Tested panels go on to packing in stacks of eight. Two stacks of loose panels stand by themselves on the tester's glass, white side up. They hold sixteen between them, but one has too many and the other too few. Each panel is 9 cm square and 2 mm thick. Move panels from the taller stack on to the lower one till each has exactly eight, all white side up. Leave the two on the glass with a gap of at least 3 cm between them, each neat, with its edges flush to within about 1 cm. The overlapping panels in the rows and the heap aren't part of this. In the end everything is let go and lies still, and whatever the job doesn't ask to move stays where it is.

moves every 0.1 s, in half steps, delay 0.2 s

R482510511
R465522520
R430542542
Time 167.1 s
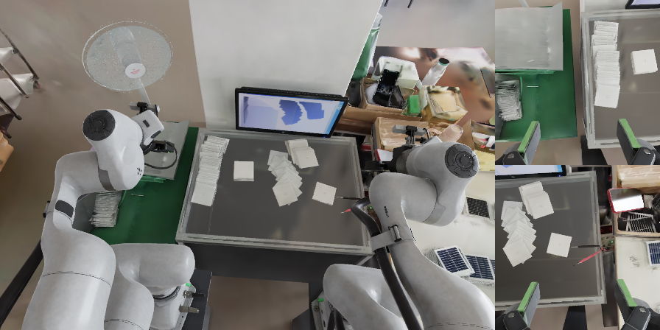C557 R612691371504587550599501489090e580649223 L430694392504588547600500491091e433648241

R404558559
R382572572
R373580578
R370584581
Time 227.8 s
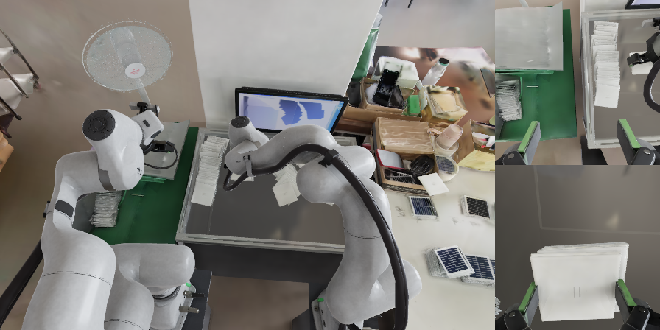C557 R501786426502600500600498497089e561657347 L430694392504588547600500491091e433648241

R498490500
R504474497
R510458496
R544440486500502502490
R577430473
R623432457499510504490
R651438444499514504490
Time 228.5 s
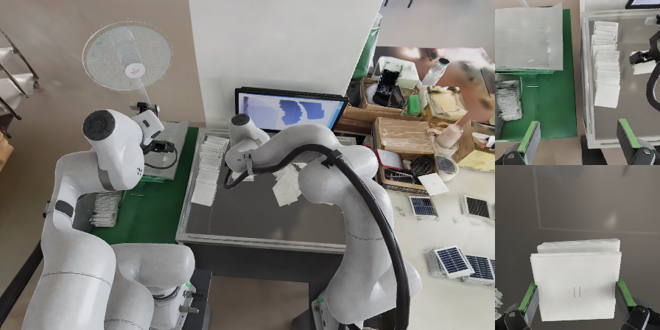C557 R503781426503600500600497497089e563654344 L430694392504588547600500491091e433648241

R665450434499516506490
R669460429501516508490
R666470428502516510490
R664476428504518510490
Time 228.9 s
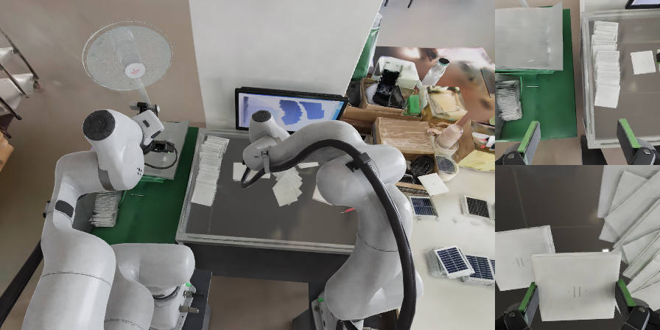C557 R526773421504600499599495488089e572642336 L430694392504588547600500491091e433648241

R663482430503518508490
R661486434505518507490
R660490437505516507490
R658494441505516507490
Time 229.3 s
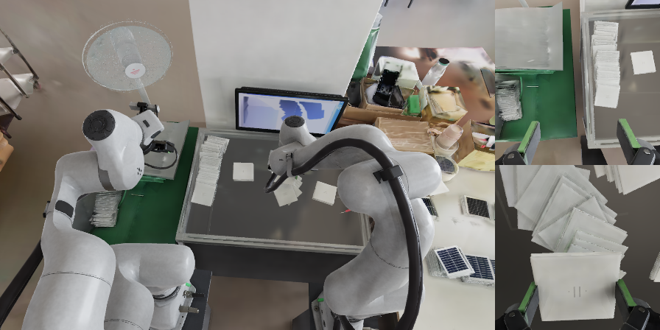C557 R552771411504600497597496478089e580633326 L430694392504588547600500491091e433648241

R649500447507516507490
R638506453507514507490
R609512463507510507490
R586516471507506507490
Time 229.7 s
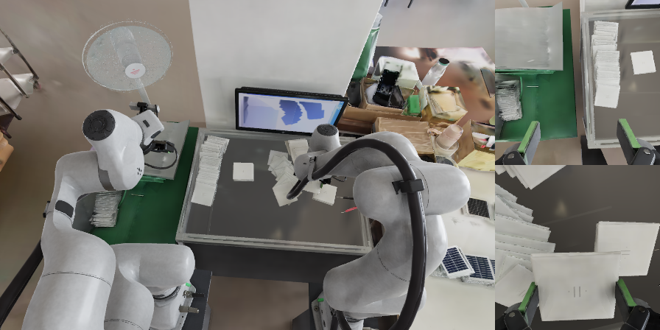C557 R578772402503600497595496468089e586629318 L430694392504588547600500491091e433648241

R555518487507502507490
R530516497507500505490
R511510506507498505490
R502504512507498505490
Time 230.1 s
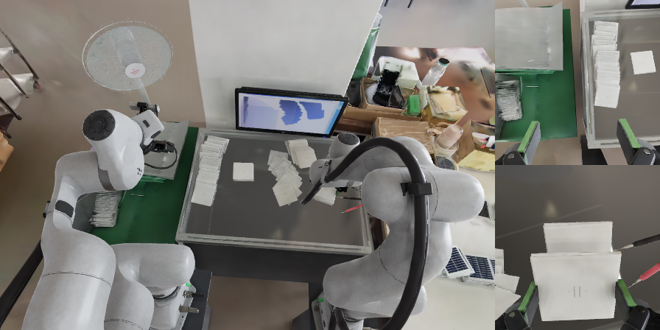C557 R592775396502600497593497463089e590627316 L430694392504588547600500491091e433648241

R500502514507498505490
R501502516507498505490
R501502516507498505490
R501500516507498503490
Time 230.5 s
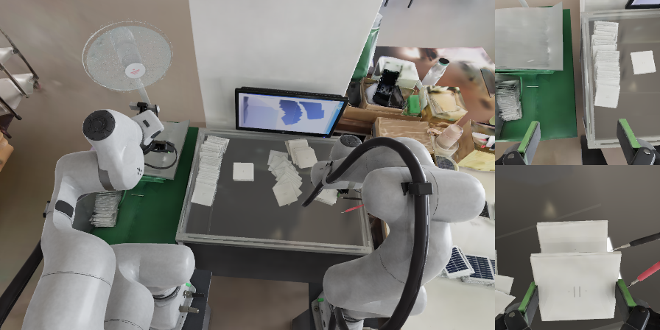C557 R593776395502600497593497463089e590627316 L430694392504588547600500491091e433648241

R501500516505498503490
R501500516505498503490
R501500516505498503490
R501500516505498503490
R501500516505498503490
R500500514505498503490
R500502512
R499502508
